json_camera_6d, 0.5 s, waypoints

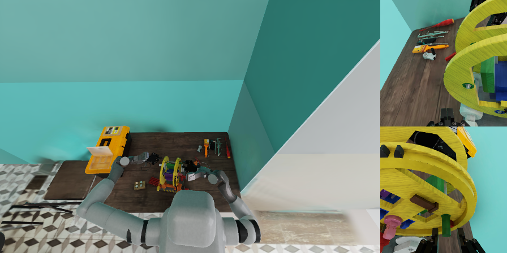R -46 282 1060, -81 -14 58, 9 -99 -11, 28. L -229 247 1117, 88 4 48, 16 92 -36, 0. Camera 1192, -1 -64 -77
{"right": {"position": [-0.046, 0.282, 1.060], "rotation": [-0.586, 0.040, -0.809, 0.090, -0.989, -0.114], "gripper": 0.028}, "left": {"position": [-0.229, 0.247, 1.117], "rotation": [0.450, -0.396, -0.801, 0.159, 0.918, -0.364], "gripper": 0.000}}

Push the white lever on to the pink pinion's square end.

{"right": {"position": [-0.029, 0.285, 1.048], "rotation": [-0.588, 0.038, -0.808, 0.090, -0.990, -0.113], "gripper": 0.028}, "left": {"position": [-0.229, 0.246, 1.116], "rotation": [0.449, -0.396, -0.801, 0.162, 0.918, -0.363], "gripper": 0.000}}
